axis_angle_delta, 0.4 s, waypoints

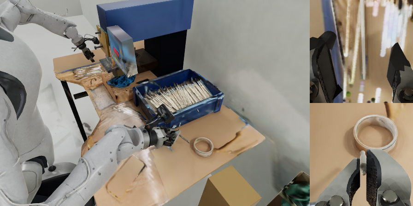R 523 -312 157, 95 -2 -32, -3 -100 -1, 5. L 403 644 63, 37 0 -93, 2 -100 0, 41. Camera 212 -709 751, 35 67 -66, 88 -47 0

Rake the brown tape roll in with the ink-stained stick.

right position: -1.8 0.3 -1.5; rotation: -0.09 -0.62 0.78 2.9; gripper: 0.0
left rotation: -0.58 -0.80 0.16 0.1; gripper: 4.2
